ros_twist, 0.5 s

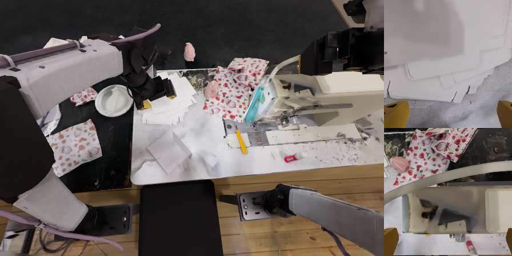R 277 -314 321, 47 0 -88, -1 -100 -1, 94. L 361 69 83, 8 -28 -96, 18 -94 29, 77. Camera 53 3 568, 38 -7 -92, -8 -100 4

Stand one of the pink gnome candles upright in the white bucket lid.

right_twist: {linear: {x: 0.000, y: 0.000, z: 0.000}, angular: {x: 0.00, y: 0.00, z: 0.00}}
right_gripper: {position: 0.094}
left_twist: {linear: {x: 0.126, y: -0.053, z: -0.001}, angular: {x: 0.06, y: -0.65, z: -0.26}}
left_gripper: {position: 0.078}
